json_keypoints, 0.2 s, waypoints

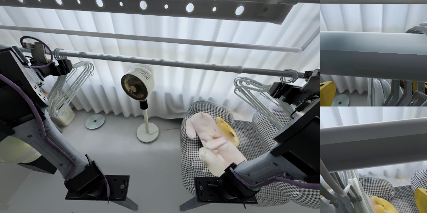R 324 -509 234, 94 -22 -25, -24 -97 -4, 86. L 468 498 242, 98 -5 -20, -4 -100 2, 85. Camera -86 15 564, 66 0 -75, 2 -100 2
{"right": {"points": [211.5, -482.0, 263.8, 337.1, -457.7, 235.4, 311.7, -560.2, 231.7]}, "left": {"points": [351.0, 503.7, 266.1, 466.1, 445.9, 242.6, 470.6, 550.7, 240.9]}}

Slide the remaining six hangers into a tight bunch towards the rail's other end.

{"right": {"points": [206.6, -498.6, 265.5, 329.4, -468.8, 238.3, 314.6, -563.5, 236.9]}, "left": {"points": [355.8, 524.9, 261.2, 465.2, 461.4, 234.2, 477.9, 556.8, 233.2]}}
